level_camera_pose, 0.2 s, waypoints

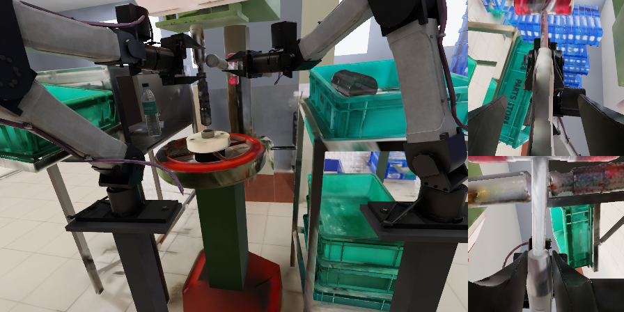R -21 -24 787, -84 0 54, -4 100 -7, 25. L -97 -35 715, 55 11 83, 7 -99 9, 75. Camera 277, -3 34 94, 100 7 0
R495494447416500554496600493025 L476491429555511583507401509075

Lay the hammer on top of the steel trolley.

R495494447416501554496600493004 L477491426557509581506400507075
